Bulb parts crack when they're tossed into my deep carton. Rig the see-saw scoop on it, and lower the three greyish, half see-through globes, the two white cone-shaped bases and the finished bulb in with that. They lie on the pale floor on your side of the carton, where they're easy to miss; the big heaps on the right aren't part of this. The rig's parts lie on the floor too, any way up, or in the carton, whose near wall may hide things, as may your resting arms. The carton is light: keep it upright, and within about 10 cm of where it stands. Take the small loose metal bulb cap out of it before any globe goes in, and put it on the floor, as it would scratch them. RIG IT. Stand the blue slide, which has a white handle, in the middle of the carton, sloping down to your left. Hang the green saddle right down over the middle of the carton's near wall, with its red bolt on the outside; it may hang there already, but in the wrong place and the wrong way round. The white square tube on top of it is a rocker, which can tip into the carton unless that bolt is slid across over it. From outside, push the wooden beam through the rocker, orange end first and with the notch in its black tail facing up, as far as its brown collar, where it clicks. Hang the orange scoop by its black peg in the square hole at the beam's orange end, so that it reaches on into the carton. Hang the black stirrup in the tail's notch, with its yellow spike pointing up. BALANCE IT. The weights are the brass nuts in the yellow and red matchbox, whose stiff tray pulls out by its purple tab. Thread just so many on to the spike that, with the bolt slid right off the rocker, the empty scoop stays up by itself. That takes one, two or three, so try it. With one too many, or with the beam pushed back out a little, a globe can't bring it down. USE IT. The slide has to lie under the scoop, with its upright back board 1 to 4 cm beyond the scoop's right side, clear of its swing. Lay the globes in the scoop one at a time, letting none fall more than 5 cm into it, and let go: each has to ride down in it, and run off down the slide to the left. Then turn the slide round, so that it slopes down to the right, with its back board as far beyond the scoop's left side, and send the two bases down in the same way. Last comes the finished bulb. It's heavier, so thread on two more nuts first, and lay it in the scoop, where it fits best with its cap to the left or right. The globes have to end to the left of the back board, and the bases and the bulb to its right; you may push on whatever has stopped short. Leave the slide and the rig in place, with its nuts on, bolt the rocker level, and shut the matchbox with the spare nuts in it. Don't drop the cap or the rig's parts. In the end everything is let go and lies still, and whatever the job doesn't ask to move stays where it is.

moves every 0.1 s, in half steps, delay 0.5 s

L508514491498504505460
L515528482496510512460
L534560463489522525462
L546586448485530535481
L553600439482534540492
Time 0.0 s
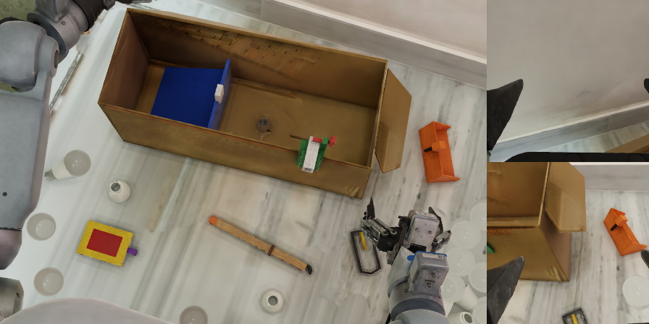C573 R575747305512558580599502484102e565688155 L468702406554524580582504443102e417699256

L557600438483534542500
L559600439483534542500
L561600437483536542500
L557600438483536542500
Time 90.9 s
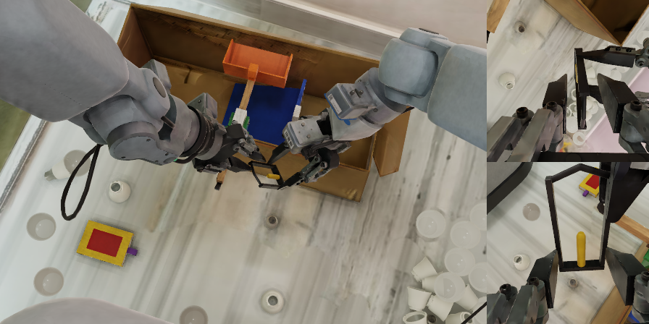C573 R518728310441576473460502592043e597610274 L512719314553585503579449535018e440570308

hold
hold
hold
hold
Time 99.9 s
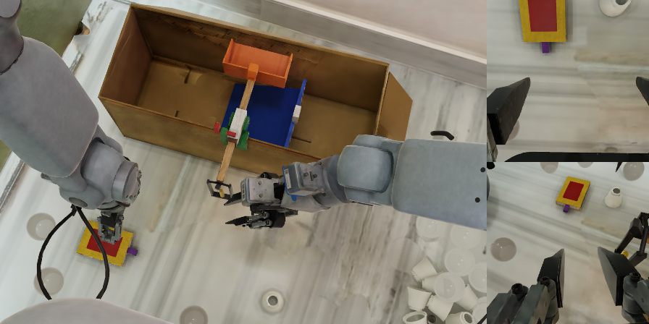C573 R493754297429570497495498600032e597631272 L446770302495600503529499596091e436608322

R412596477498522507500e441624457 L487536500501502504500
R423580493500520506500e447610451 L499518503
R436570499499518503500 L505506502
R456544509501512502500 L504502501
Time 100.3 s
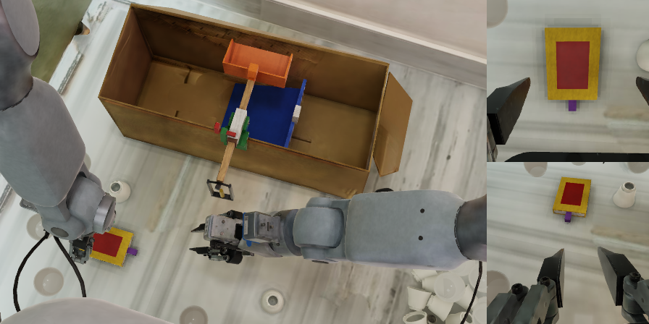C573 R476774289427567510512498599032e588653271 L429786297485599504528500596091e436623323

R474528505499508503500
R493516504e496524476 L504502501e489502499
R496506501e504516482 Le489502499
hold
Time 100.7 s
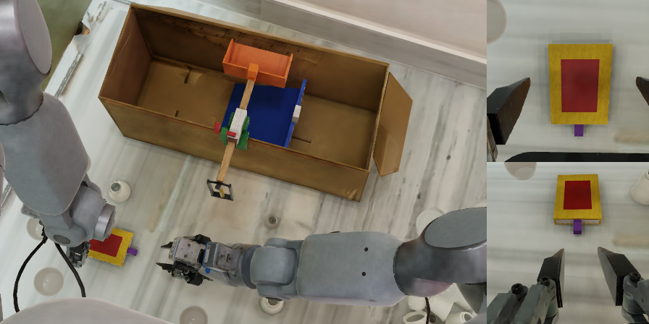C573 R460790287426564520525499597032e578672265 L428790297483598505529500596091e436630322

hold
hold
hold
hold
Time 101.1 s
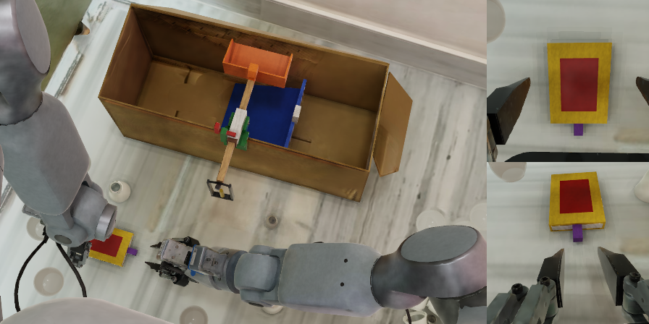C573 R457793288426564522529500596032e573678262 L428790297483598505529500596091e436630322

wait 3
R486510503 L496516499
R470518506 L494534500
R460524507 L492546501
R462530511e461536473 L493548504
R468530511e464538468 L495544504
R471530514 L495542504
R482516510 L499524503
